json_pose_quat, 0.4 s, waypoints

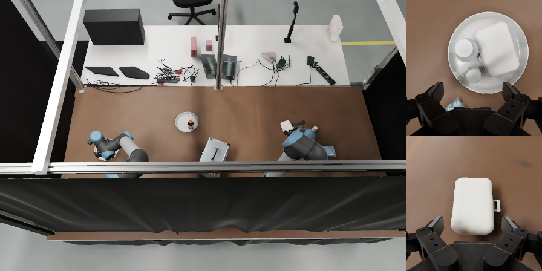R 555 -521 62, 56 17 -81, 29 -96 0, 85. L 347 856 118, 8 12 -99, 84 -55 0, 85. Camera -493 146 2055, 45 0 -89, 1 -100 0
{"right": {"position": [0.555, -0.521, 0.062], "rotation": [0.044, -0.942, -0.137, -0.304], "gripper": 0.085}, "left": {"position": [0.347, 0.856, 0.118], "rotation": [0.033, -0.878, -0.474, -0.061], "gripper": 0.085}}

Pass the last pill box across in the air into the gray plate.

{"right": {"position": [0.567, -0.517, 0.022]}, "left": {"rotation": [0.033, -0.878, -0.474, -0.060]}}
